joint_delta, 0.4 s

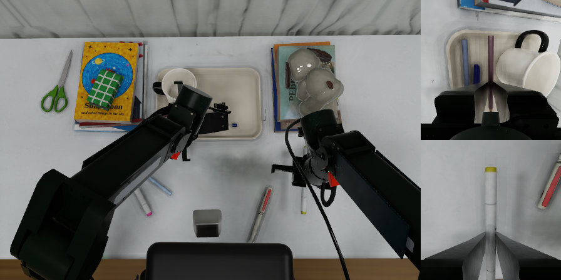R joints 12 101 58 -46 3 19, 282 -187 53, -1 0 -100, 8 100 0, 12. L joints -28 120 70 -15 -15 62, 426 86 43, 48 2 -87, 87 6 49, 6. Camera 156 9 843, 26 2 -97, 2 -100 -1

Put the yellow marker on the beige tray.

R500500500500500500488 L497528492541501512512
